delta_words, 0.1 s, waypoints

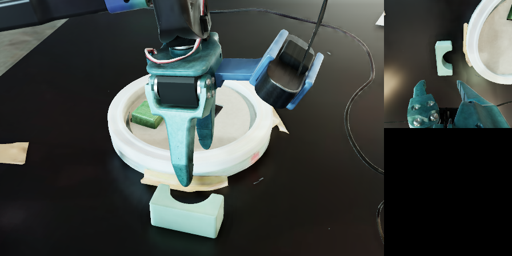R 1 291 361, 13 99 -5, 32 1 95, 45. Camera 373, -1 60 80, 100 2 0

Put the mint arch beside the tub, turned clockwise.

done
